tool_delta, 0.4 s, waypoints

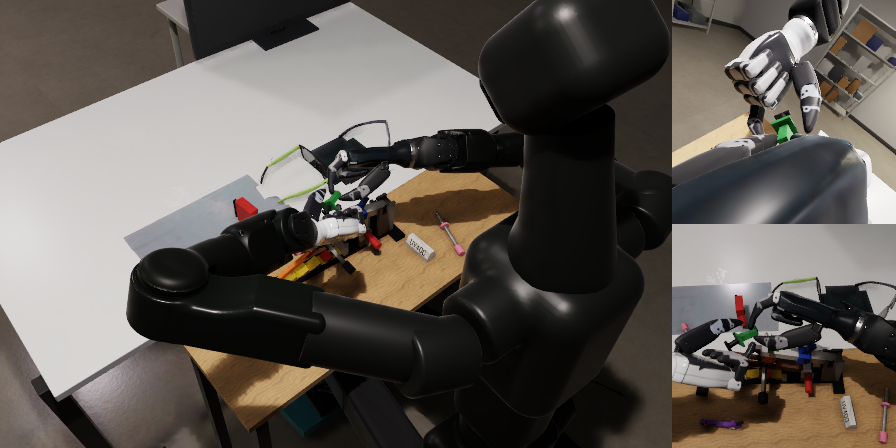R 0 812 811, -50 22 -84, -79 -52 33, 10, tips -30 91 168, -32 128 175, -33 99 117, -52 101 114, -69 103 109. L -8 814 806, 8 7 99, 56 82 -10, 36, tips -8 84 174, -7 139 185, 6 98 122, 25 101 123, 44 103 122. Camera 1054, 0 74 68, 100 0 0

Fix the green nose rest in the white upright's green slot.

R500500500500501500490t500500500m500500500 L501500469500500500506t500501500i500499500
